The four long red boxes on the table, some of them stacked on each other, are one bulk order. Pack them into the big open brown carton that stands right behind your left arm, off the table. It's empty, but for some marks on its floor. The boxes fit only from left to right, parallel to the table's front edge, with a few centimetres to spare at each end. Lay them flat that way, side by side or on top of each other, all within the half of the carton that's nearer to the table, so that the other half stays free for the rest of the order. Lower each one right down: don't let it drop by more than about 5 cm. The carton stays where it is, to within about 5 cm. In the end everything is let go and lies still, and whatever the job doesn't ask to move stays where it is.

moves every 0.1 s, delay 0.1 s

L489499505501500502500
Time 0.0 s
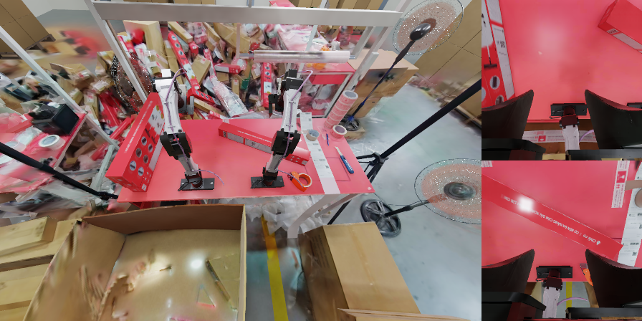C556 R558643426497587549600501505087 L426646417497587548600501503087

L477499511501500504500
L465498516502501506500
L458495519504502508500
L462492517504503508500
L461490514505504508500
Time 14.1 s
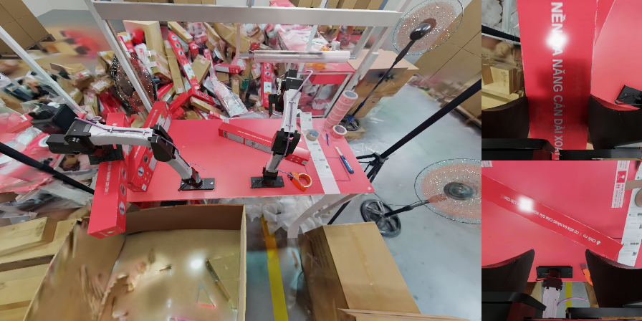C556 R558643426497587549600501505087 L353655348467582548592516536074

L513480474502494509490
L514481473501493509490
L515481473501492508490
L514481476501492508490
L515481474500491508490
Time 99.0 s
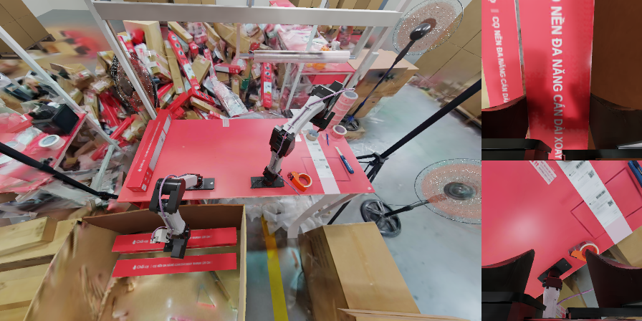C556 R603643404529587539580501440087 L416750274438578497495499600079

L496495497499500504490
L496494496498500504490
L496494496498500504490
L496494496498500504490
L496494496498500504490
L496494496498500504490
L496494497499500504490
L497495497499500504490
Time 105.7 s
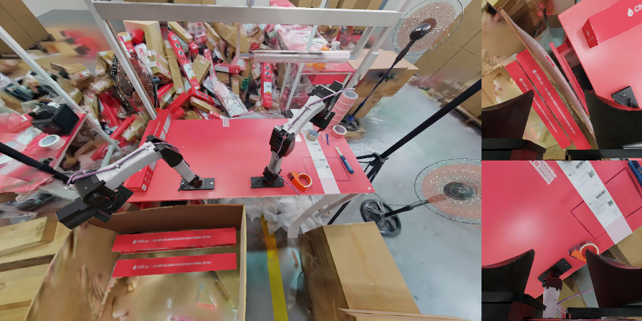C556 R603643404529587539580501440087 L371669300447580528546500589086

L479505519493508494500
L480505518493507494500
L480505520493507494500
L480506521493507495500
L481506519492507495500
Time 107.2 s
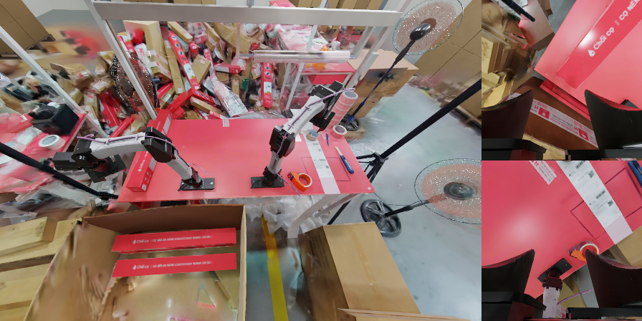C556 R603643404529587539580501440087 L347673341463585538580508560086

L488511528490506499500
L489509528490506500500
L492510529490506499500
L493512530490505499500
L493512531490505500500
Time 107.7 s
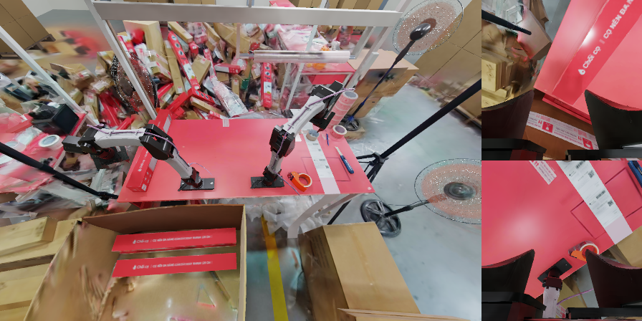C556 R603643404529587539580501440087 L343675358467586539587512548086

L495511531490505500500
L497512531489505500500
L497513532489505500500
L498512532490505501500
L499511532490505502500
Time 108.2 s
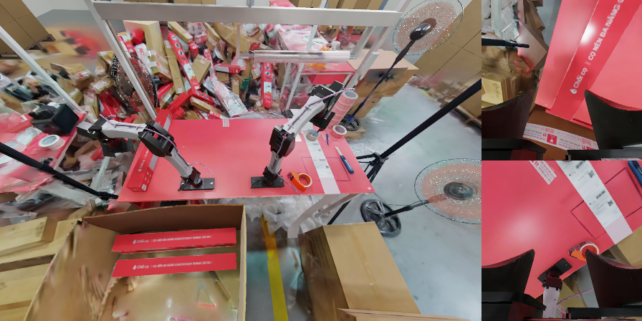C556 R603643404529587539580501440087 L342677376471587539593515535086

L500509532490505503500
L499508519491502502500
L499509519491502502500
L499509523491503503500
L502509532491505504500
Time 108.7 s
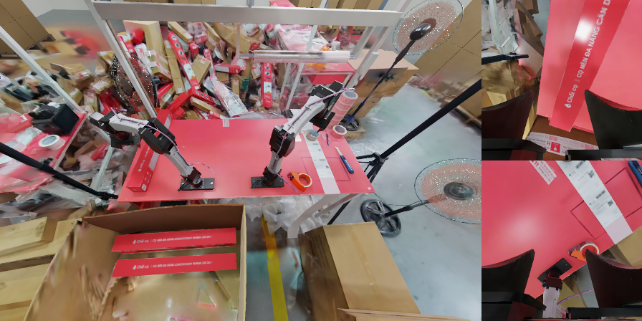C556 R603643404529587539580501440087 L345680390474589539595518524086

L500507523492503504500
L500506521492502505500
L501508524491502505500
L506511531491504505500
L504510524492503505500
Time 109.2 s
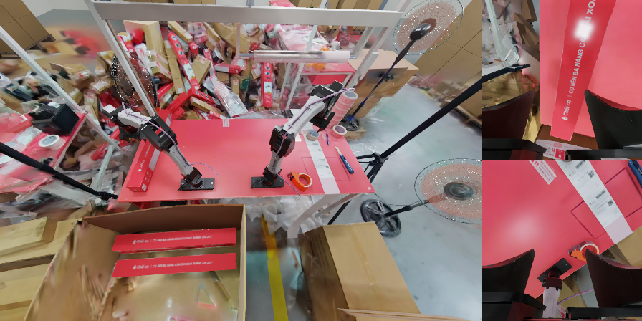C556 R603643404529587539580501440087 L348682405476589539597521513086

L503511521492502505500
L504514519492502505500
L506518520492502505500
L507519517492501504500
L504519508491500503500
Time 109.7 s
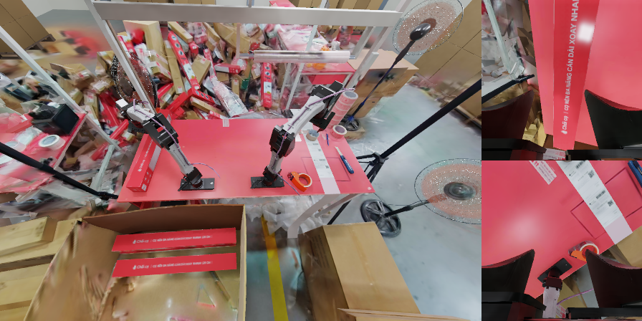C556 R603643404529587539580501440087 L352684418475588540597525503086

L500521501491498502500
L498523496492497502500
L497523494492497502500
L498521494492497502500
L498519495493497502500
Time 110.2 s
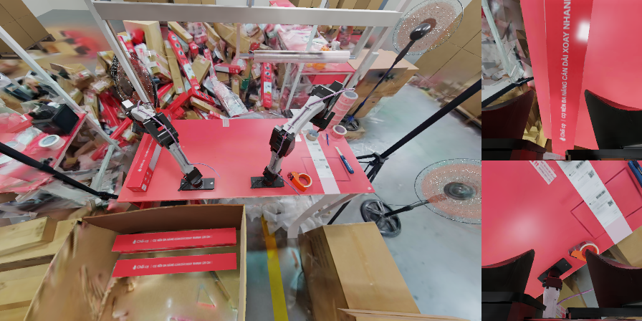C556 R603643404529587539580501440087 L354689421476589540597526501086

L498519495493498502500
L498519495493498502500
L498518495492498502500
L499515495492498502500
L498513494493497502500
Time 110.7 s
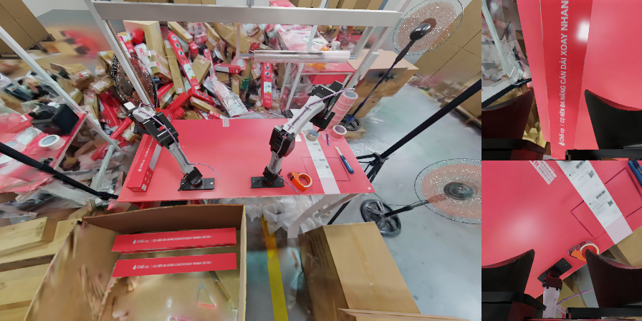C556 R603643404529587539580501440087 L354692422476589539597526500086

L497511493493497502500
L497510493493497502500
L497510493493497502500
L497510493493497502500
L497510493493497502500
L497510493493497502500
L497508493494497502500
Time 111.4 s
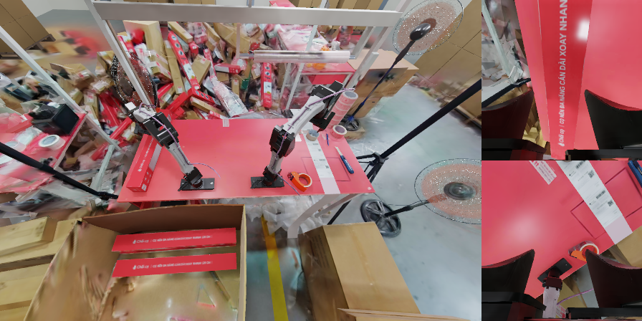C556 R603643404529587539580501440087 L354694422475589538596526500086

L498505494496498502500
L498502496497499501500
L499500498
L498500499
L499499499
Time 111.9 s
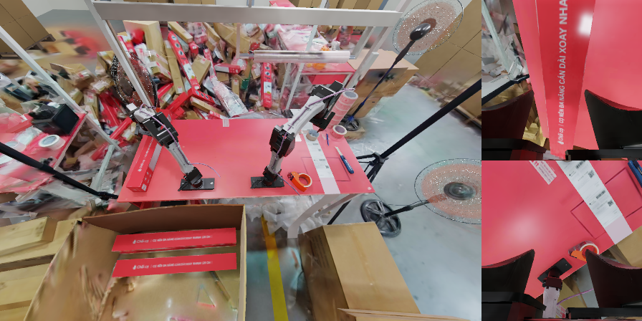C556 R603643404529587539580501440087 L354696420474590534596527501086

L499498499
L499498499
L499498499
L499498499
L499498499
L499498499
hold
L499498501
L499498501
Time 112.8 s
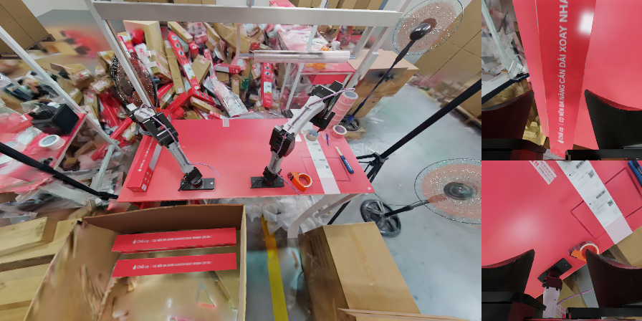C556 R603643404529587539580501440087 L354696420474591533596527501086

L499498501
L499498501
L498498501
L500500502
L502503502
L504505502501501501500
L506507501
L505505499
L503503500
L501502501
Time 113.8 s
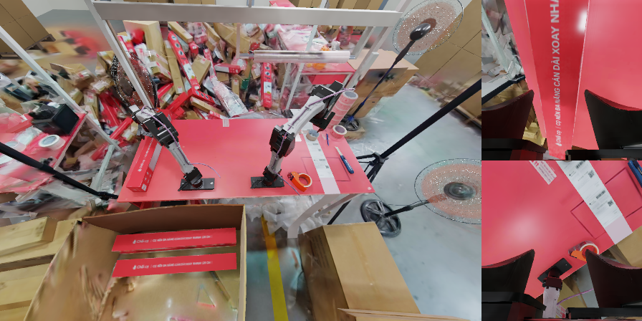C556 R603643404529587539580501440087 L355699420475591532596527499086

L502504500
L502505499
L502505499
L502504499
L499502499
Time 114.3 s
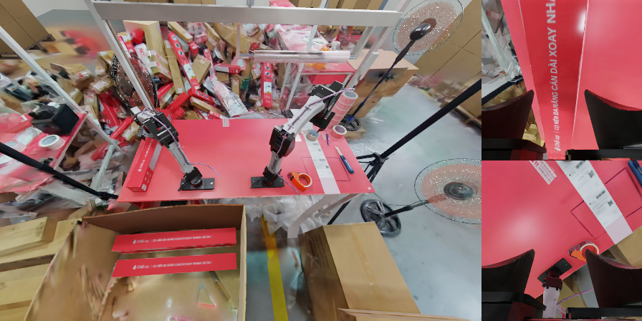C556 R603643404529587539580501440087 L356702421475591533596527499086

L496501500
L493501500
L491503500
L489504500
L487504500
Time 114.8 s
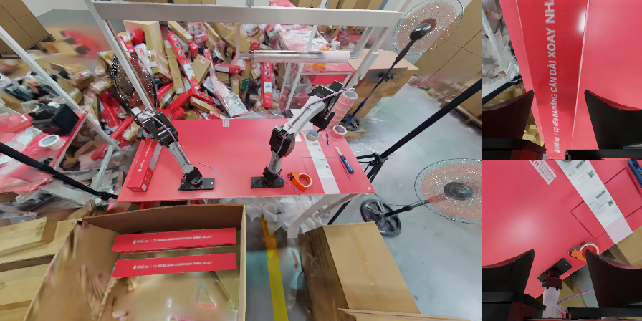C556 R603643404529587539580501440087 L355703421475591532596527499086

L486501501
L486500501503501499500
L487501501503500497500
L491504501503501494500
L495506501503501491500
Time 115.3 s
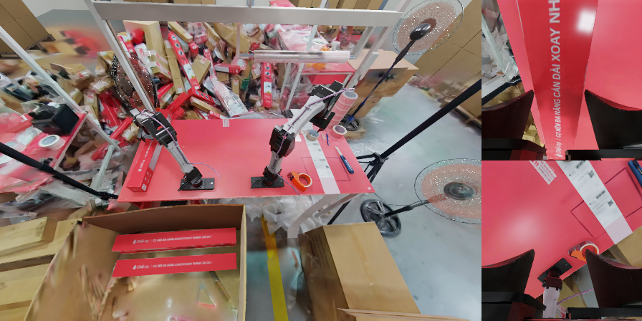C556 R603643404529587539580501440087 L353706421477592531597524500086

L495505502504501491500
L496503503504501492500
L497503504504501492500
L497504504504501492500
L498506504505501491500
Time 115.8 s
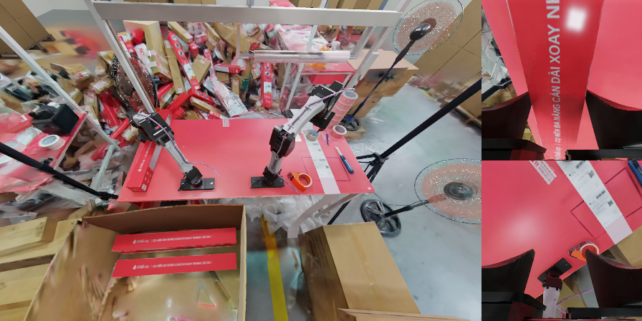C556 R603643404529587539580501440087 L353709420487594530599514500087

L498506503505501490500
L499506503505501490500
L498504504505501492500
L497501504505501495500
L497498504505501497500
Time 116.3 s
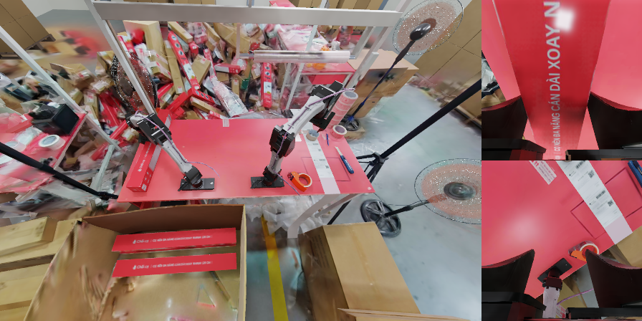C556 R603643404529587539580501440087 L354713420497595531600503501087

L497497503504501498500
L497497502504501499500
L497497503504501499500
L497497502504501499500
L497497502504501499500
L497497502504501499500
L497497502504501499500
L497497502504501499500
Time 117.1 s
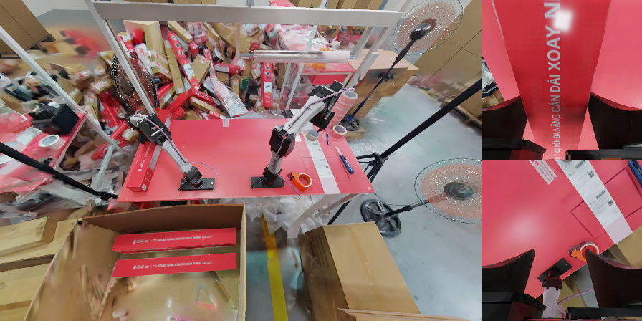C556 R603643404529587539580501440087 L354713420498595531600502500087

L497497502503501499500
L497497502
L497498501
hold
hold
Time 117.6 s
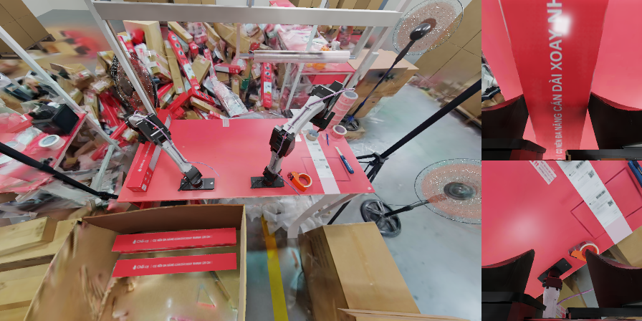C556 R603643404529587539580501440087 L354712421500594534600501499087

hold
hold
hold
hold
hold
L500500500500500500460
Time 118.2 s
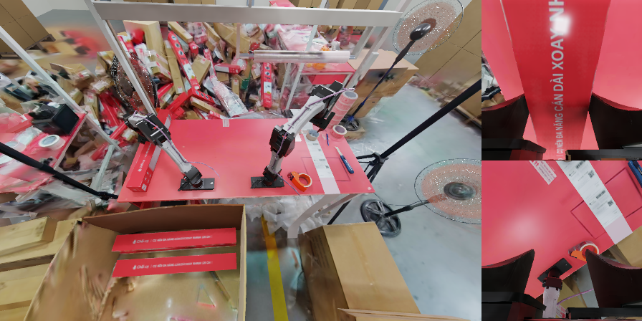C556 R603643404529587539580501440087 L353712421500594534600500499087

L500500500500500500460
L500500500500500500460
L500500500500500500460
L500500500500500500460
L500494499
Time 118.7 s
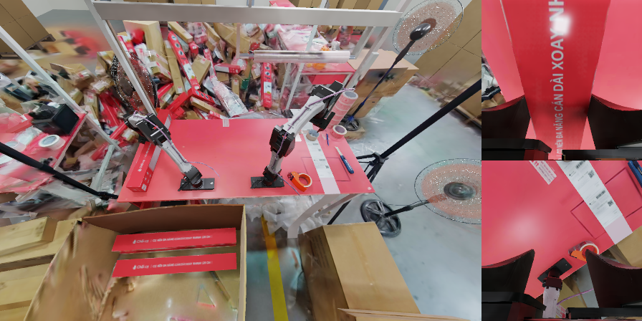C556 R603643404529587539580501440087 L353712421500594534600500499079

L500489499500500501490
L499477499500500503490
L498466499501500505490
L495450500502500508490
L492436501503500512490
L490422503504500515490
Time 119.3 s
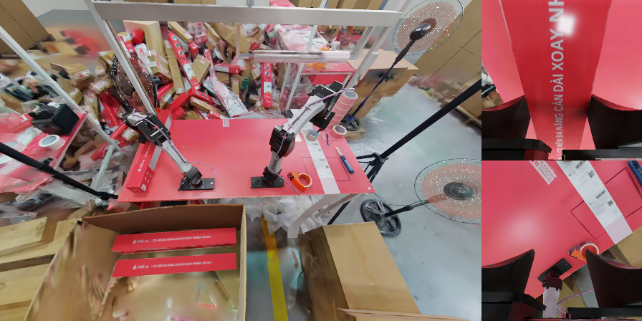C556 R603643404529587539580501440087 L356709419504595530600496499079

L489430505506500515490
L489422505507500517490
L492419503507500516490
L494415499506500516490
L494428500506500516490
